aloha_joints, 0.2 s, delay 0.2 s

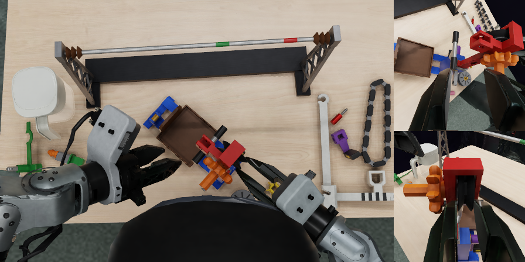R joints 16 -43 27 -32 16 -7 15, 172 -50 200, 63 74 -25, 76 -65 -2, 14. L joints -5 52 7 -42 -101 65 14, 182 63 216, 34 -73 -59, -52 -67 53, 31. Camera 109 20 821, 18 0 -98, 2 -100 0
[-0.085, 0.913, 0.127, -0.727, -1.757, 1.134, 0.251, 0.38, 0.285, -0.754, 0.463, -0.555, 0.281, -0.116, 0.254, 0.17]

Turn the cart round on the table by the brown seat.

[-0.123, 0.962, 0.079, -0.908, -1.490, 1.130, 0.244, 0.39, 0.285, -0.754, 0.463, -0.555, 0.281, -0.116, 0.254, 0.00]
